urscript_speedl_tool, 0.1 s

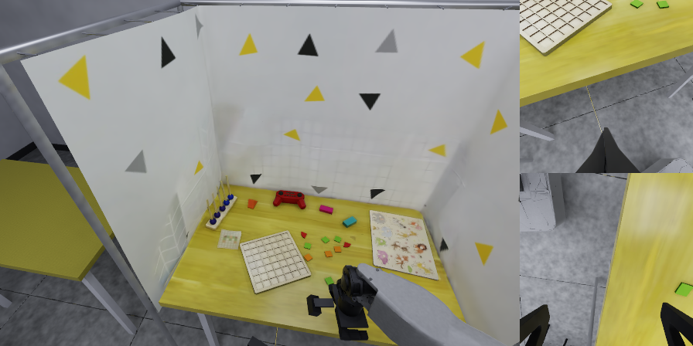R 219 759 285, 0 100 -1, 1 1 100, 89. L -6 784 201, 39 62 68, 87 0 -49, 0. Base. Head 0 40. Camera 912, -1 64 77, 100 1 0

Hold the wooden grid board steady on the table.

speedl(in_tool([0.000, 0.000, 0.000, 0.00, 0.00, 0.00]), a=5) # right
rq_move(0) # right
speedl(in_tool([0.000, 0.000, 0.000, 0.00, 0.00, 0.00]), a=5) # left
rq_move(255) # left
set_base([0.046, -0.016, 0.04])
set_head([0.00, 0.00])
